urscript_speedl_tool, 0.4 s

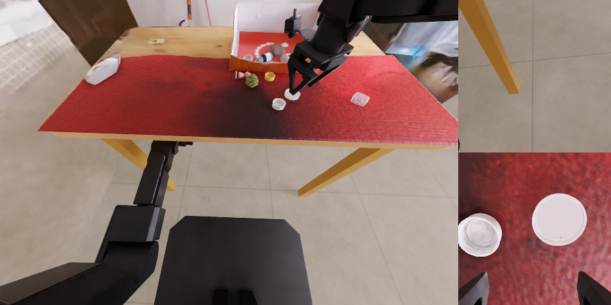R 182 228 326, -5 100 6, 84 1 54, 58. L -220 496 407, -3 50 87, 99 15 -5, 99. Base. Camera 286, 0 86 50, 100 0 0

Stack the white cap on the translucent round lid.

speedl(in_tool([0.011, -0.071, 0.007, 0.05, -0.14, -0.13]), a=5) # right
rq_move(103) # right
speedl(in_tool([0.000, 0.000, 0.000, 0.00, 0.00, 0.00]), a=5) # left
rq_move(2) # left
set_base([0.000, 0.000, 0.000])
